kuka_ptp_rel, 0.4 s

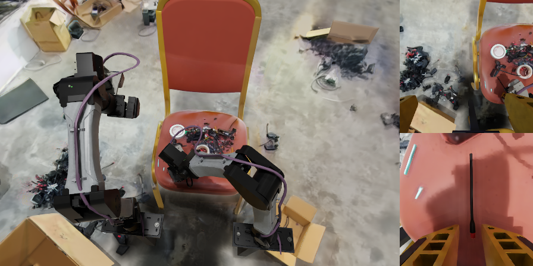R joints 60 107 59 -22 10 26, 213 89 13, 31 20 -93, 54 -84 0, 25. L joints 13 77 98 -83 5 11, 277 282 317, 48 3 -88, 3 -100 -1, 94. Camera -159 -8 932, 52 4 -85, 10 -99 2

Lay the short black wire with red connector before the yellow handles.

R: PTP_REL {A1 -0.25, A2 0.03, A3 0.05, A4 -0.07, A5 -0.62, A6 -0.24}
R: GRIP(0.0)
